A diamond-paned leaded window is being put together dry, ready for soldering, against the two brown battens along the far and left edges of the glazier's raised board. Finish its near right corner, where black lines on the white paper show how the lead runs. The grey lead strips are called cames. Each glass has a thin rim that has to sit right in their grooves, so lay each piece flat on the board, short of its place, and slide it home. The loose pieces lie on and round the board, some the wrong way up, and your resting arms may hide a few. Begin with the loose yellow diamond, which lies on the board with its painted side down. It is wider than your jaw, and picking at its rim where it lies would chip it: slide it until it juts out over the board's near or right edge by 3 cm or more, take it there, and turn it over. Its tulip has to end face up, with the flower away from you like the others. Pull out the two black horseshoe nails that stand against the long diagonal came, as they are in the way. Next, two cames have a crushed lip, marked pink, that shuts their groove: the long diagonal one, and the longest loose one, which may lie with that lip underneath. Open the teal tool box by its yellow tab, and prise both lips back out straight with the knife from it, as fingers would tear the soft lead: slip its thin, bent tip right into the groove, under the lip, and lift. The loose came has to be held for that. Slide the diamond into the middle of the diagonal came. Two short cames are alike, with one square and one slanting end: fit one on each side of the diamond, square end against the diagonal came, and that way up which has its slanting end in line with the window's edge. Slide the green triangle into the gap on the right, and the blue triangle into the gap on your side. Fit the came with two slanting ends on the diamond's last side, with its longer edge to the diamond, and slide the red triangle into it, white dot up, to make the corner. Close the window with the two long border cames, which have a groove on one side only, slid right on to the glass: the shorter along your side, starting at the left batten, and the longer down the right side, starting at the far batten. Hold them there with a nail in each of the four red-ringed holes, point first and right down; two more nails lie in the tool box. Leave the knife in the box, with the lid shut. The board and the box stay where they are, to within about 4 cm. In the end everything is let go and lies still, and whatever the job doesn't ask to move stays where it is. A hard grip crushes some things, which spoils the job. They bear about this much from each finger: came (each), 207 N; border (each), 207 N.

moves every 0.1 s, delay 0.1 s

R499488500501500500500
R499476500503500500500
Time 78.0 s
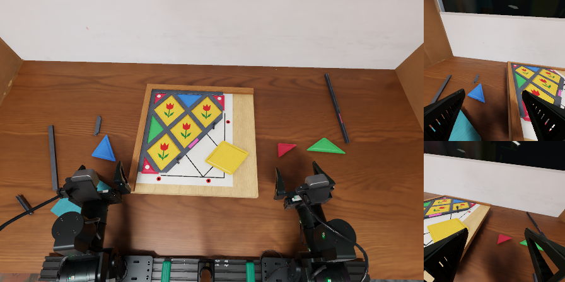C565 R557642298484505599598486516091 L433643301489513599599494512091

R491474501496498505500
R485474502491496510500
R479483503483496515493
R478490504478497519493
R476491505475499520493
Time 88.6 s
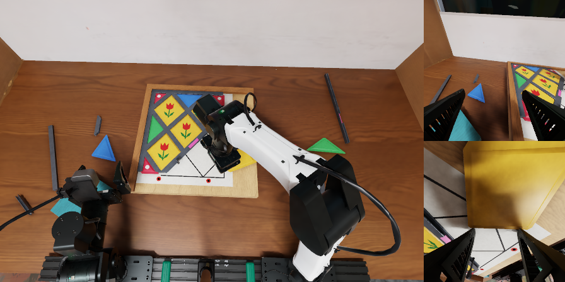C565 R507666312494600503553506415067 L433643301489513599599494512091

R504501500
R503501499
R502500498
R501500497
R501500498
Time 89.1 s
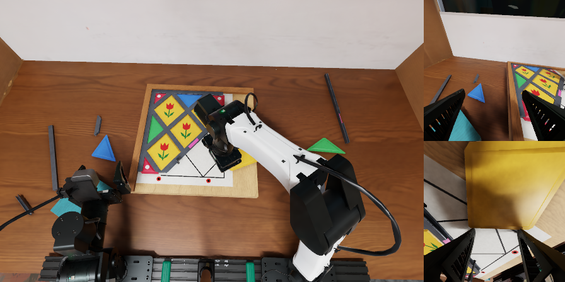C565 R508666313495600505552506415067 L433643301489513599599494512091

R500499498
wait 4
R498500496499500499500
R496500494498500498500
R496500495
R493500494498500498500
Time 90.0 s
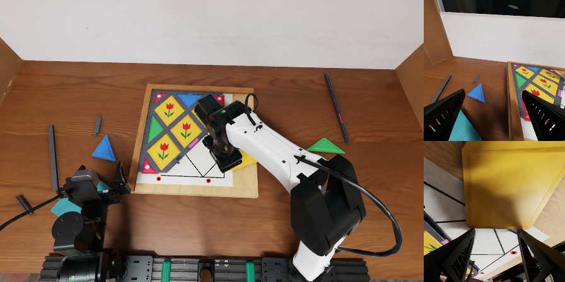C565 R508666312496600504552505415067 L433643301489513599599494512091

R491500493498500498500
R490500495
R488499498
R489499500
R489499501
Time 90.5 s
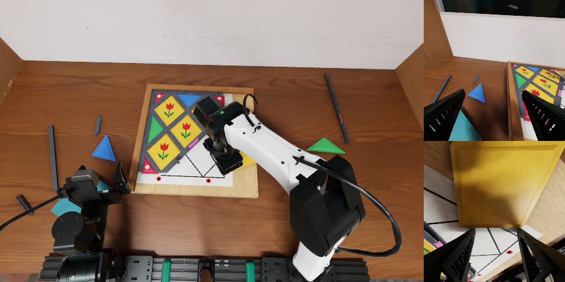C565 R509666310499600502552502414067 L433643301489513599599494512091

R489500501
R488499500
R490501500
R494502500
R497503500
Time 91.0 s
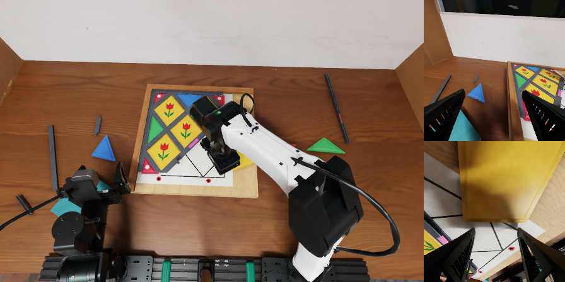C565 R507665310499600503552503415067 L433643301489513599599494512091

R498502500
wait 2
R504500502
R510500506
R514500509500502500500
R518500511500504500500
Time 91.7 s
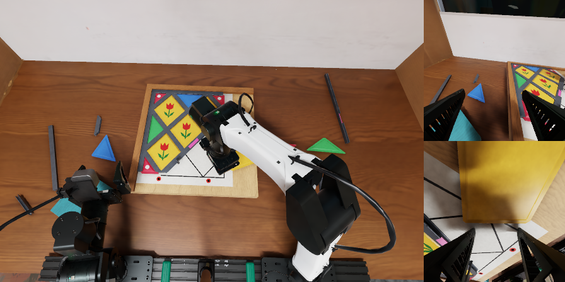C565 R507666311499600503552503415067 L433643301489513599599494512091

R520500513500506500500
R520500513500507500500
R521501513500507500500
R521501512500507499500
R519502511501506499500
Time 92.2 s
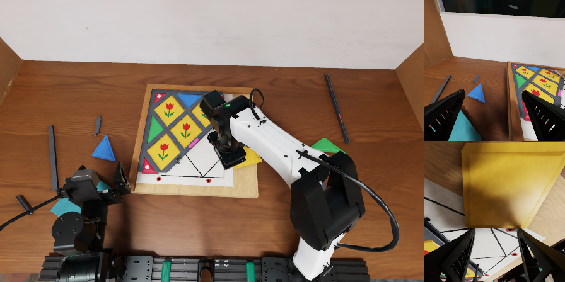C565 R512665315498600502546503411067 L433643301489513599599494512091

R515502508501505499500
R515502507500505498500
R517502507500505498500
R518502509501506498500
R519502509501506498500
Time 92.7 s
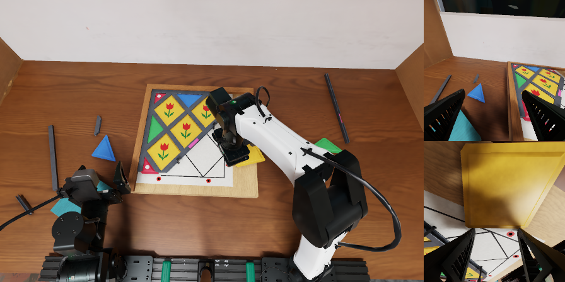C565 R514665316497600502542503409067 L433643301489513599599494512091

R517502507500505498500
R516503506500504498500
R514503505501504497500
R513503504501503497500
R514503504500503497500
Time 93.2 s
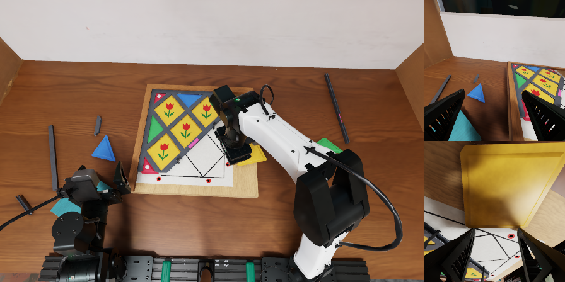C565 R516665317496600502540503408067 L433643301489513599599494512091

R513503504500503497500
R513503503500503497500
R511503502501502497500
R509504501500501497500
R508504500500501497500
R508504500500501497500
R508504500500500497500
R507504500500500497500
R507504500500500497500
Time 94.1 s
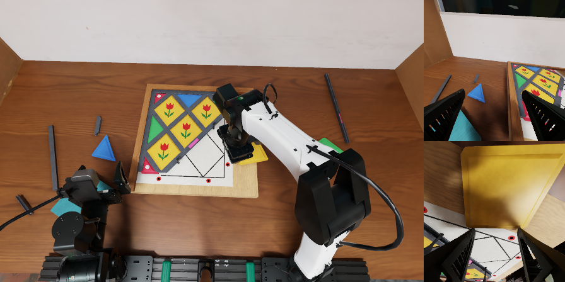C565 R517665318496600502538503407067 L433643301489513599599494512091

R507504499500500497500
R502502497
R497500496501500498500
R497500496
R494499495
R491498493
R488497493501499500500
R488496493
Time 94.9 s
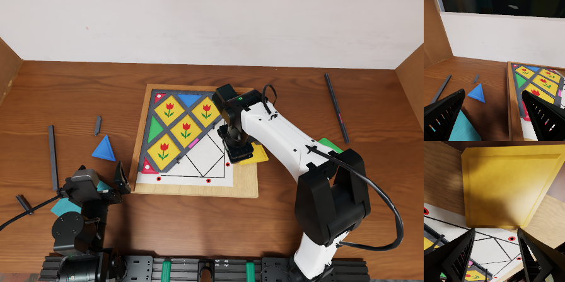C565 R517665318498600503536504407067 L433643301489513599599494512091

R488496493
R489496493
R488499493499498502500
R489502493499497502500
R488503493498497502500
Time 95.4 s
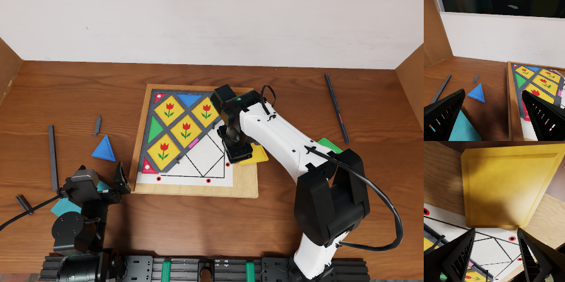C565 R517665318499600504535504406067 L433643301489513599599494512091

R489503493498497502500
R489503493498497502500
R489503493498497502500
R489503493498497502500
R489503493498497502500
R490502493498497502500
R492500495
R494500496
R497500498
R498499498
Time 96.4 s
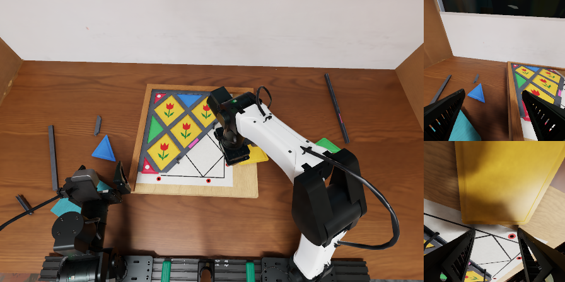C565 R515666317498600502537503407067 L433643301489513599599494512091

hold
hold
R504500501500500499500
R508500503
R510500504
R511500504
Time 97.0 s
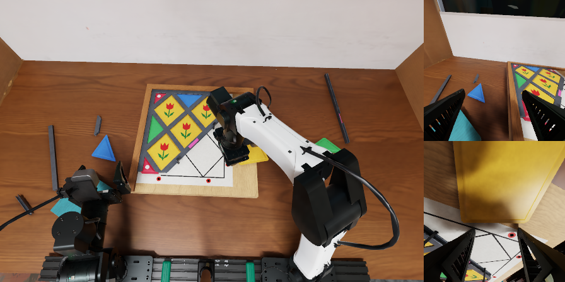C565 R515666317497600502537503407067 L433643301489513599599494512091

R514500505
R516500506500501498500
R515499505
R512499504
R510499504
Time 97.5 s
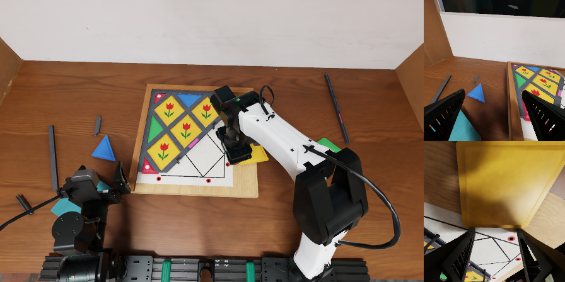C565 R517666318498600501538502407067 L433643301489513599599494512091

R509499504
R509499503
R509499504
R509499504
R508499503
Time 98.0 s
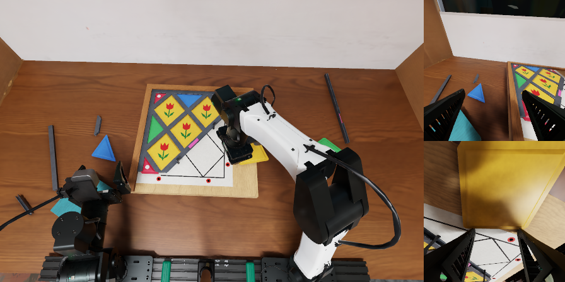C565 R517666318497600501538502408067 L433643301489513599599494512091

R507499503
R505499502
R504499502
R503499501
R502499501
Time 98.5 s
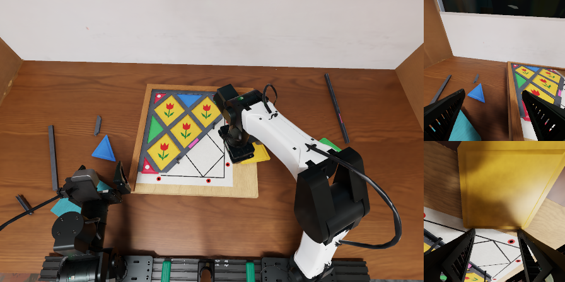C565 R519666319498600502537502407067 L433643301489513599599494512091

hold
hold
hold
hold
hold
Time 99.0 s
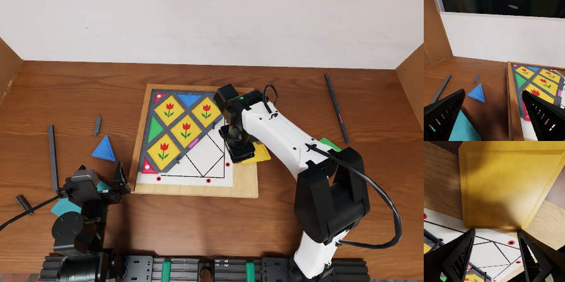C565 R519666319499600502537502407067 L433643301489513599599494512091

R496497498
R492494497
R492477498505500503500
R491459500511500506500
R491461502511500507500
R491471500508500506500
R495481497506489508500
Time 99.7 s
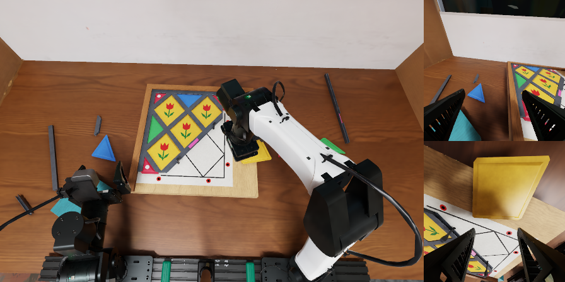C565 R520658319497599510537510408067 L433643301489513599599494512091

R500482495507479512500
R502480495510470515500
R503481496513465517500
R500489493515462515506
R499494491516460514506
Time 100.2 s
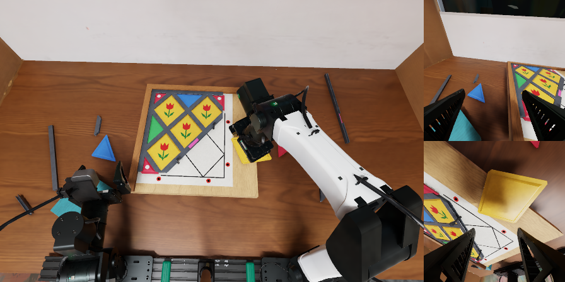C565 R525653318483597519555526421068 L433643301489513599599494512091

R497493491518460512505
R497492492520460511500
R496491493523461510500
R497491493525462508500
R496490492526463506505
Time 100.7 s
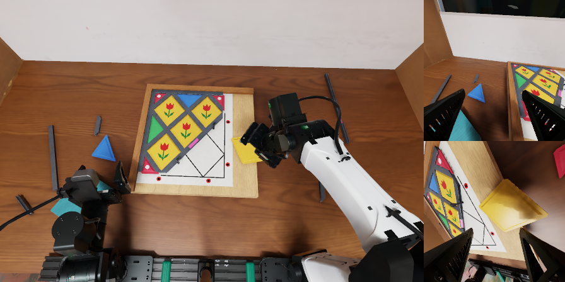C565 R531654316464588532577547458074 L433643301489513599599494512091

R496490492527463505505
R496490493529464503505
R496490493530465502500
R496489493531466500500
R496489493532467499500
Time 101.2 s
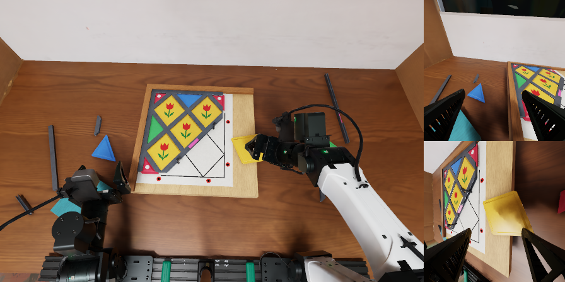C565 R536654315451575544585553505081 L433643301489513599599494512091

R496489493532468497500
R495489493533469496500
R496489493534470495506
R496489492534471494506
R496489492534472492505
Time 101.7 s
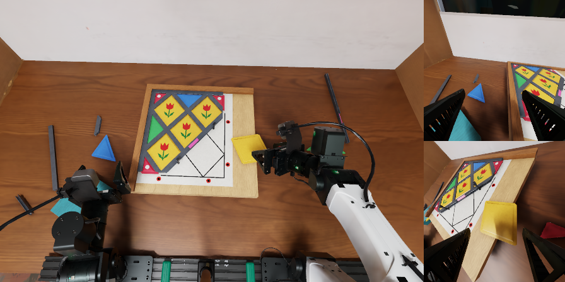C565 R542655314442560555581533548085 L433643301489513599599494512091

R495488492535472491500
R496488492535474490500
R496489491535475489500
R496489491535476488500
R496489490535476487500
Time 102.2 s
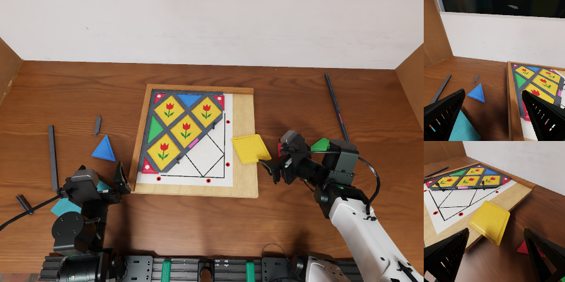C565 R546655314438546563569494572088 L433643301489513599599494512091

R496489490535477486500
R496490490535478485500
R496492490534479484500
R496494490533480484500
R496496490533480483500
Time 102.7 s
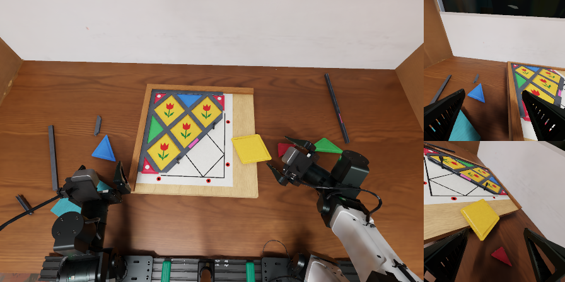C565 R551653314435532569548447570088 L433643301489513599599494512091

R496496489532481483500
R496497488532482482500
R496497488532482482500
R496508488531483481500
R497517488531484481500
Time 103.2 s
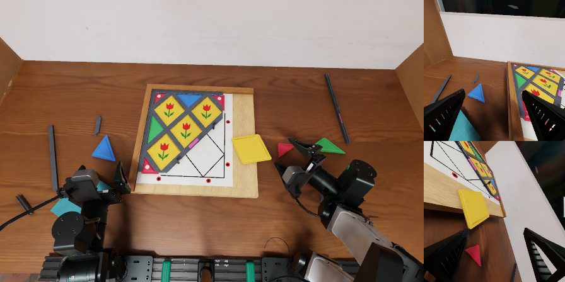C565 R555652314434521572520412544088 L433643301489513599599494512091

R497533487529485481500
R496543487527485481500
R492533487516487489500
R489516488508489495500
R489500490505491498500
